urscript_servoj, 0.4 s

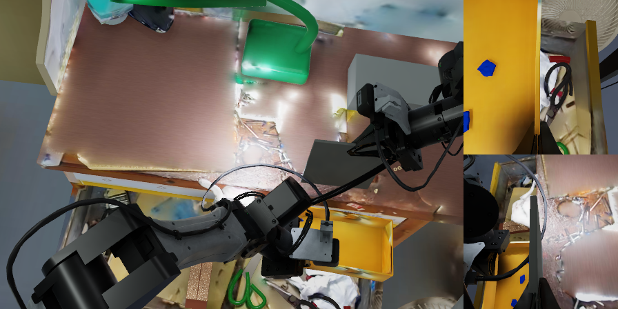R joints -12 110 91 -79 -45 -93, 350 -262 160, 3 71 -70, 98 -16 -11, 3. L joints -59 144 96 -10 26 34, 227 -209 -45, -14 -64 -76, -98 19 2, 3. Camera 7 16 843, 44 -11 -89, -6 -99 9
servoj([-0.2008, 1.9257, 1.5836, -1.3839, -0.7801, -1.6271]) # right
rq_move(247) # right
servoj([-1.0257, 2.5070, 1.6729, -0.1787, 0.4604, 0.5944]) # left
rq_move(248) # left

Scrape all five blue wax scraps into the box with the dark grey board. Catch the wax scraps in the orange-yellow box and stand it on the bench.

servoj([-0.1967, 1.9059, 1.6398, -1.3963, -0.7484, -1.6141]) # right
rq_move(255) # right
servoj([-1.0653, 2.4180, 1.5839, -0.1354, 0.4343, 0.5485]) # left
rq_move(255) # left
